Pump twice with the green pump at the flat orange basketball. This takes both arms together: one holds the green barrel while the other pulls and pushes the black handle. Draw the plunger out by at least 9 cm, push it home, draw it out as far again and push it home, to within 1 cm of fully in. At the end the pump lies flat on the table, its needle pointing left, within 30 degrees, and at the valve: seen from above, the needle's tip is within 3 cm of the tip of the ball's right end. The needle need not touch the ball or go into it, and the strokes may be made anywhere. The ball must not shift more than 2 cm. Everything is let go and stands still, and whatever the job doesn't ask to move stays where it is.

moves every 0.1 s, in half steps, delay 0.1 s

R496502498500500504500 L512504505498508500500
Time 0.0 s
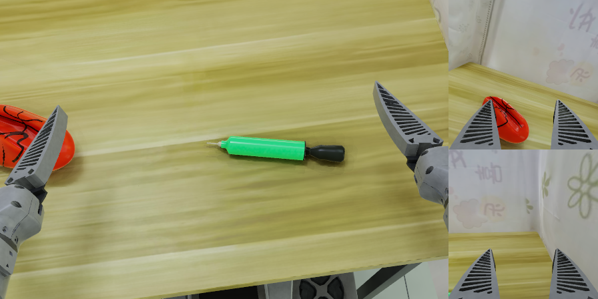C567 R566658340494534594600498507119e555619176 L436663327494538592592467519118e461619167

R492504495499500508500 L523506512496516500500
R487508489501502514494 L546506524496528502494e415542515
R485512485500502520494 L560508531496536502494e390554525
R483514485500502522491e503478488 L564514529496540506492
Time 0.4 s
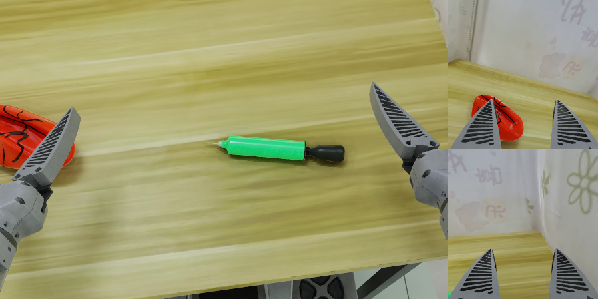C567 R563659338491533594600508506113e554617175 L442666330509541591595468505112e451625170

R485514485500502520495e511480489 L564512529496540506495
R483516483500502520493 L562510527498540504493
R481514482498502522495 L560510527498540506500
R483514485498502522492 L558512525497540508493
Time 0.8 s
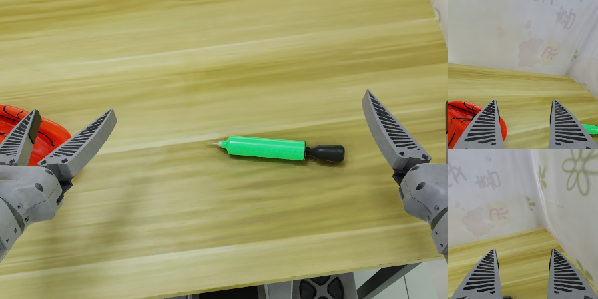C567 R559661335488532594597523505103e554614173 L455669334532545583593471480103e432635181

R483514485500502522495e511484491 L558510525499540508495
R483514483500502522493e517482489 L557510520499538510493
R481514482500502520495 L557510518499538510495e403500583
R479514482500502522493 L555510516501540510493e405490587
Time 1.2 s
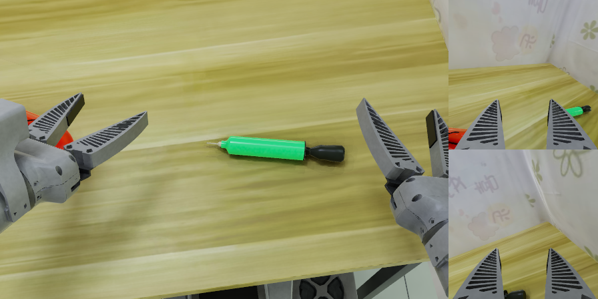C567 R556664332484530594593538504093e554611172 L467671338551548571586475455093e414638197

R481514482500502524495 L551512516501540512495
R483514485500502522493e508490495 L549508516503538514493
R483514485500504522495e513490493 L545508518503536516495
R479516482500502522492 L545508516505536518493
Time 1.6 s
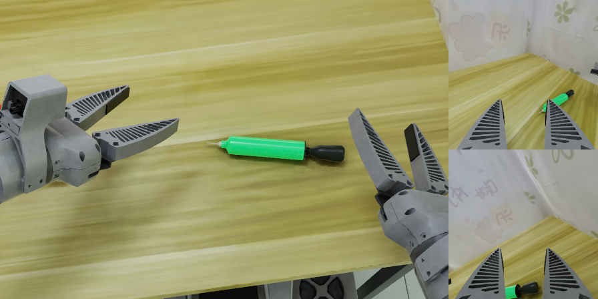C567 R552666329481526595585553502084e553609171 L479674339565553555572481433084e399635215

R481516482500502522494 L541506515505534518495
R481514482500502524494 L541502513505534518494
R481512482500502524500 L539502515505534518500
R481514482500502522500e508496497 L537502515504534520500
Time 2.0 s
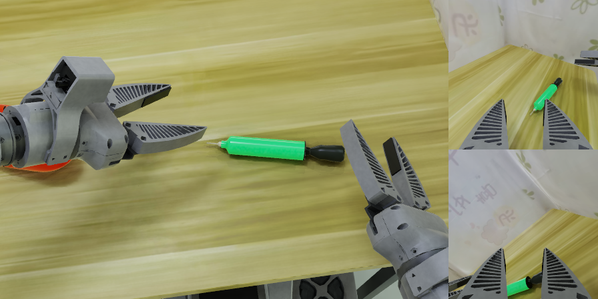C567 R547669326478523595575566502075e553608171 L490677339571560537554488417076e390630236

R483514485500502522500e510498497 L535500515506534523500
R481514482500502522500 L531496516506532523500
R479512484500502524500 L531494516506530523500
R481512484500502524500 L531492516506528525500
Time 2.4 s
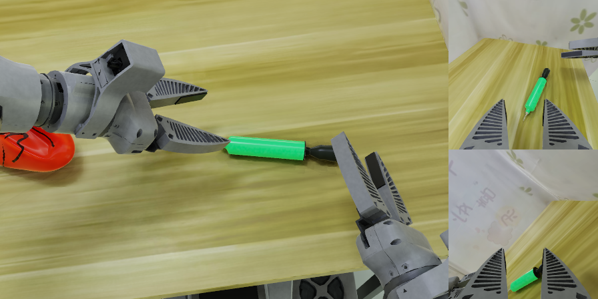C567 R544672322476519595563578500075e553608171 L499680337568570520533495406076e389623258

R481512484500502524500 L533490515506528525500
R481514486500504522500 L533486515506528525500
R481514486500504522500e506506500 L535484513506528525500e537442619
R492506493501502514500e514506499 L521480520505516514500
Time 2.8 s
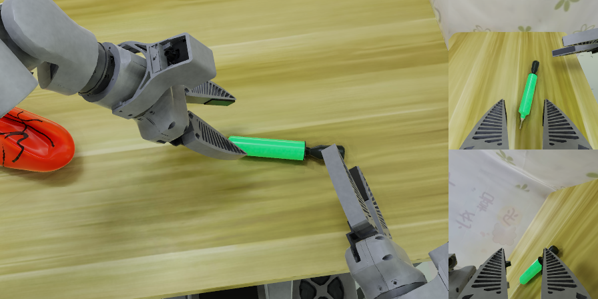C567 R540675319476515596549587499075e552608171 L507683334558581506512499401076e393615279

R490504493501500510500 L516478521505512512500
R489504493501500514500 L520496502501516516500
R489506491501502514500 L524490504501516516500
R492504495501500508500 L515488511503508510500
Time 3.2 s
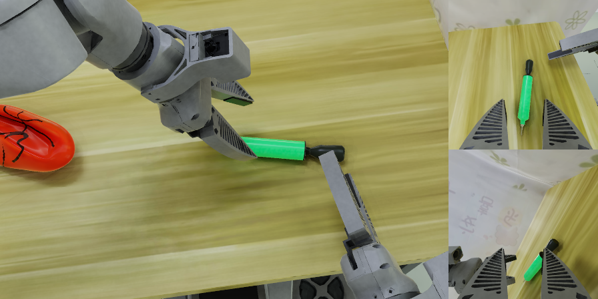C567 R538676317475513596541591499075e553609171 L511682334549587500501500400076e400608293

R494504498502500506500 L511490509503506508500
R494502498501500508500 L510498499499508508500e521462534
R494504498499502508500 L512494501499508508500e521458534
R492502497500500506500 L511490511503506508500
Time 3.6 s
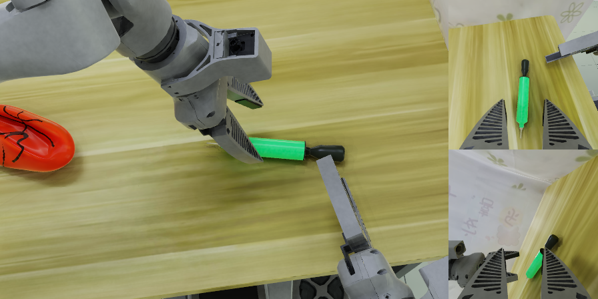C567 R537677317475511596537593499075e553609171 L513682334544590498496499400076e405603300

R494502498502500506500e508504501 L512492505502506506500
R494502496502500506500 L510496501500506506500
R494502498502500506500 L508498501499506508500
L506496502502504506500e515470519
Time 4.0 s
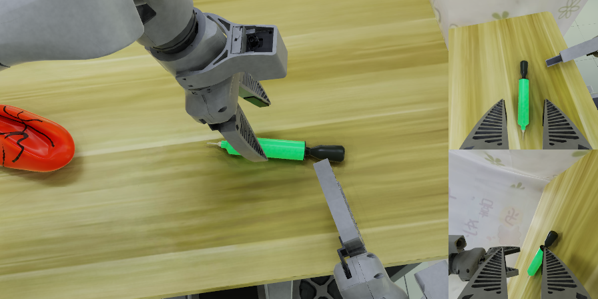C567 R536678316474510596533594499075e553610171 L515682333540592495491498400076e409598305

L504494506e503476508
L499494510
L500498504
hold
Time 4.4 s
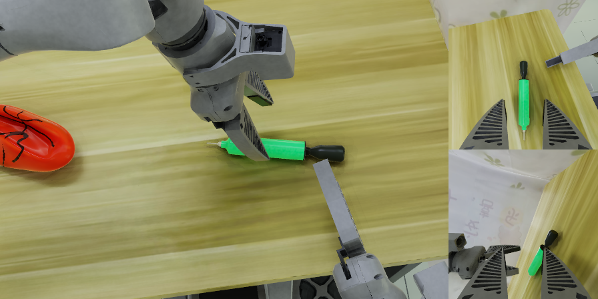C567 R536678316474510596533594499075e553610171 L515681334538592496491499400076e410595307

hold
L502514502
L506530500
L518552497498500498484
L526566498498500498484
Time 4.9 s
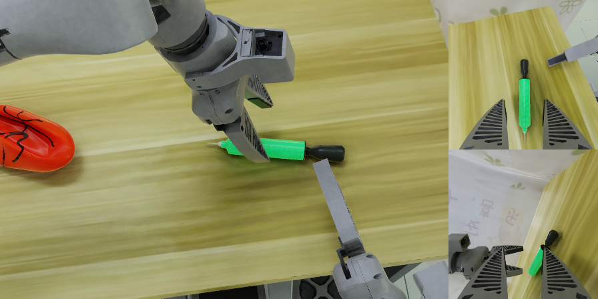C567 R536678316474510596533595499075e553610172 L516686334539592496491499400066e412598307

L520552496500500500494
L516532495500502500491
L514526497500502500491
L510520499500500498492
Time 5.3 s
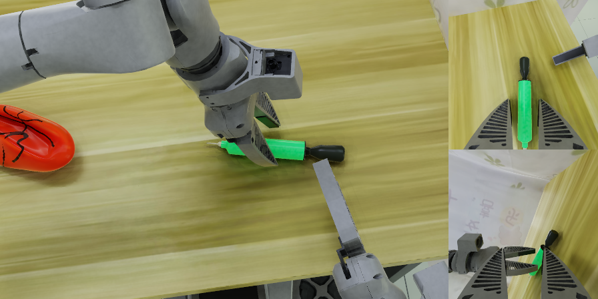C567 R536678316474510596533595499075e553610172 L520695334538592495491499400049e414602307

L508514499e502496502
L504508500e502490504
L502500506
L502500504502500500460
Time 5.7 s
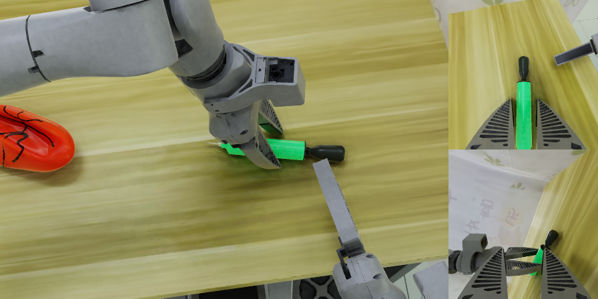C567 R536678316474510596533595499075e553610172 L520697333539592496491499400037e415602307

L502500500500500500460
L502500500500500500474
L500500500500500500474
R494500500500498506500 L492480501500500498474
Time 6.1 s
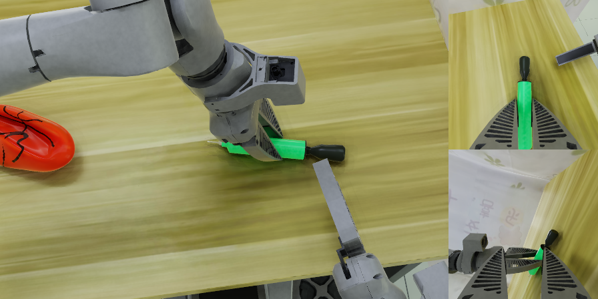C567 R536678316474510596533595499075e554610172 L521697334539592496491499400027e414601307

R488502499499496514500 L484460503498500496490
R484504497497494516500 L464456495496498494490
R484504497499496514500 L455464488497498492490e439474465
R486502499499496512500 L455476484497498492490e441476461
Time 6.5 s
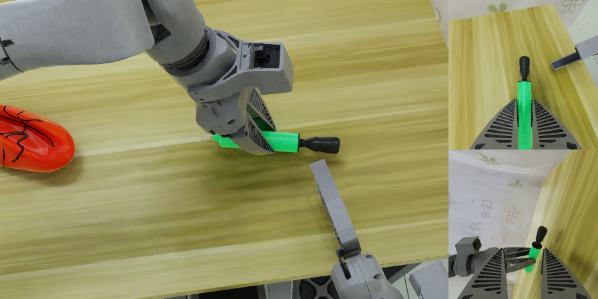C567 R533678315471508595523597499075e555612172 L515689332543590494492497400027e408598304

R490504499499496510500 L462478495499498492490
R492502499499496508500 L470482498500498494490
R494502500500498506500 L479486492
R496502500 L487488487498500498490
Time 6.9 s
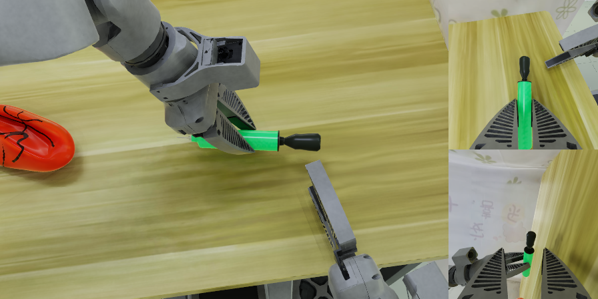C567 R531678315469506595516599499075e556613173 L508685331547588494494497400027e399595298

R498502500500498502500 L491488489498500496490
R496502500 L493490491
R498502500500498502500 L493492491
R498500500 L495492492498500498490
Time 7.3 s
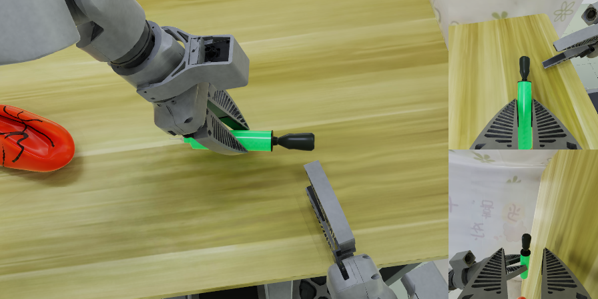C567 R531678315468506595514599499075e557614173 L507683330548588494494497400027e396594295

R498500500500500502500 L495490492
L495492492
R498502500500498502500 L499496492
L500498494
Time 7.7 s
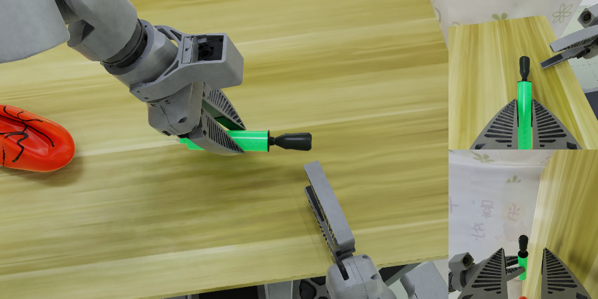C567 R530678315467505594513599499075e557614173 L506682330548587494494497400027e395593294

L500498496
hold
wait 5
R495498514496502502500
R490498527494502502500
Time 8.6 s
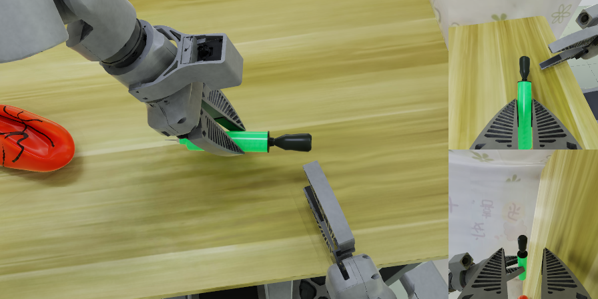C567 R530679316467506594513599498075e557616174 L506682329549587494494496400027e395593294

R482496551496500502484
R479498567498500502484
R482496553500500502494
R487494535500500502491
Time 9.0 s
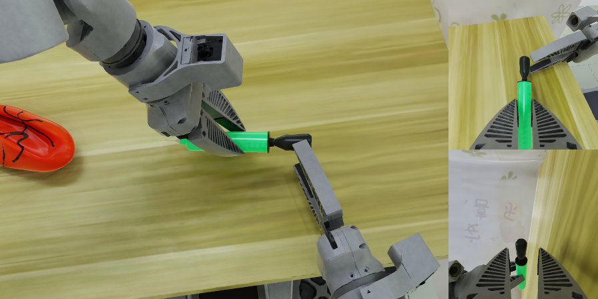C567 R527679326467508594512599496058e556620176 L506682329549587494494496400027e395593294

R490498527500500500491
R492498521500500500492
R495500514
R495502508
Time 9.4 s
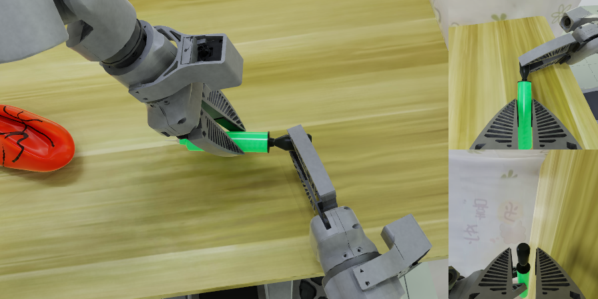C567 R526679330467508594512599496046e555624178 L506682329549587494494496400027e395593294

R496500504
R496502502500500500460
R496502502500500500460
R498502502500500500474
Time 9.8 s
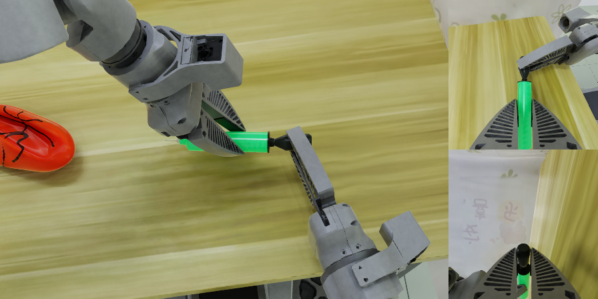C567 R525679331467508594512599496025e555624179 L506682329549587494494496400027e395593294

R498502500500502500475
R526498498500502500475
R556494496498500500475
R573492494
